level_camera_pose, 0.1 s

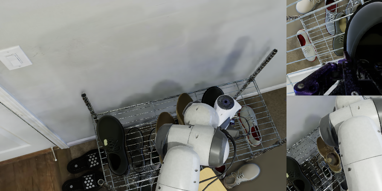R 388 1486 406, 17 99 -1, -98 17 11, 8. Camera 1256, 0 93 36, 100 0 0
R597871351517599499402517511008

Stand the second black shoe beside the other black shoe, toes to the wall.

R596869350517599498402517510000
